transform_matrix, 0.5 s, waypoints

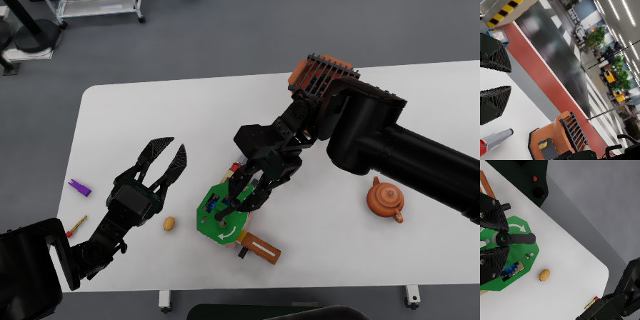R 383 72 153, -39 57 -72, 83 56 0, 20. L 467 186 249, 89 -36 -26, -45 -76 -47, 19. Camera 155 -3 854, 42 9 -90, 3 -100 -9
right matrix: -0.404 0.825 -0.395 0.383 0.595 0.565 0.571 0.072 0.694 -0.004 -0.720 0.153; gripper: 0.020
left matrix: 0.031 -0.445 0.895 0.467 -0.540 -0.761 -0.360 0.186 0.841 -0.472 -0.264 0.249; gripper: 0.019

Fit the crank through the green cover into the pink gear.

right matrix: -0.406 0.825 -0.394 0.383 0.594 0.566 0.572 0.071 0.694 -0.002 -0.720 0.139; gripper: 0.000
left matrix: 0.031 -0.447 0.894 0.467 -0.540 -0.760 -0.361 0.186 0.841 -0.472 -0.265 0.249; gripper: 0.020
